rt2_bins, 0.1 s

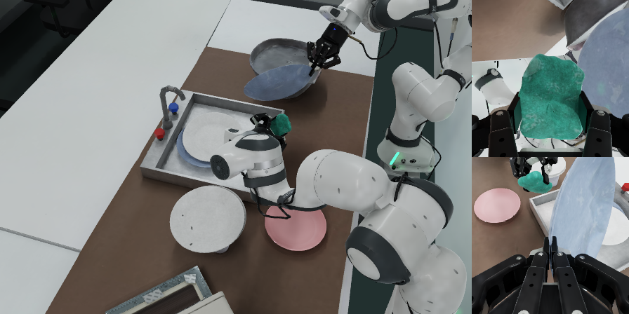R 378 -291 330, 36 70 -61, 91 -42 5, 5. L 433 -94 251, -27 -89 -37, 71 -44 55, 56. Camera 301 799 1192, 19 -60 -77, -96 -29 0

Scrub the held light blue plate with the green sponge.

0 128 128 128 138 148 111 255 127 117 123 124 132 128 206
